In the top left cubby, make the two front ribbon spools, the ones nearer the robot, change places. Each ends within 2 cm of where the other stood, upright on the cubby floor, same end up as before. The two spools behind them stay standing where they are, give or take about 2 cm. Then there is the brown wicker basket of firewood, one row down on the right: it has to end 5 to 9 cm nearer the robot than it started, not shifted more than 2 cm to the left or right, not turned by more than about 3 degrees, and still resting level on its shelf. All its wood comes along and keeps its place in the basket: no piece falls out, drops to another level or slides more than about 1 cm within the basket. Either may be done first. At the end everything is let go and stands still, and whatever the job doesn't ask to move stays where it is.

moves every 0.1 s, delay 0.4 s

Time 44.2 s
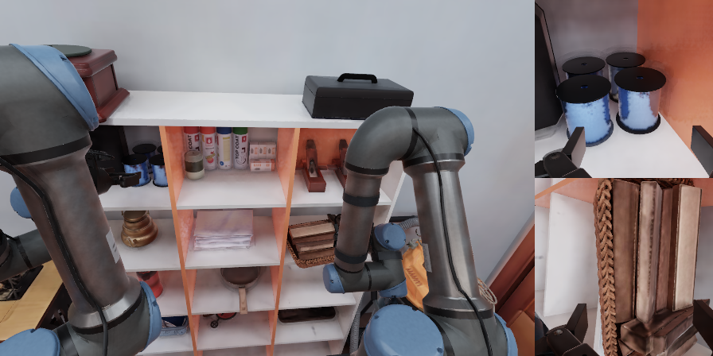C531 R577692442481577561478436573087 L396621442519531593598500480088

hold
hold
hold
hold
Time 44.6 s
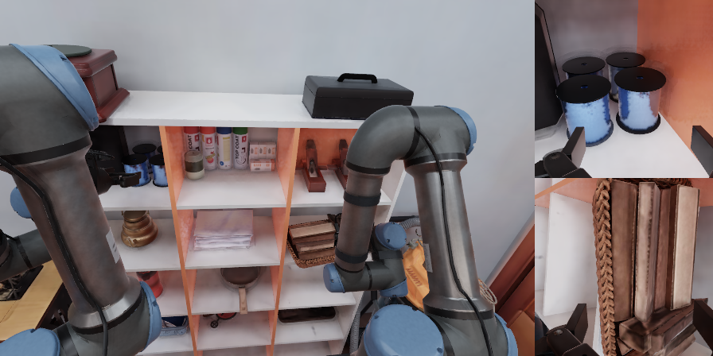C531 R577691442481577561478436573087 L396621442519531593598500480088

hold
hold
hold
hold
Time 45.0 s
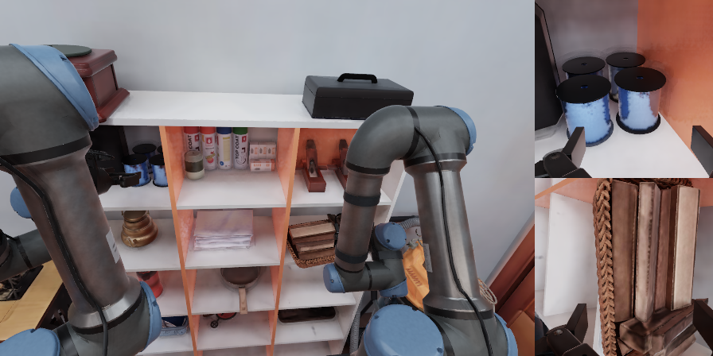C531 R577691442481577561478436573087 L396621442519531593598500480088

hold
hold
hold
hold
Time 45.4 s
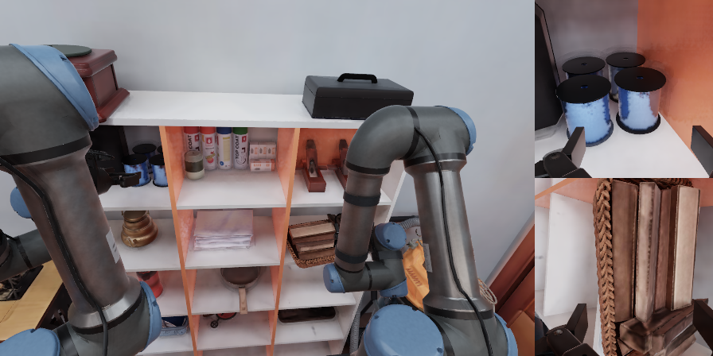C531 R577691442481577561478436573087 L396621442519531593598500480088

done
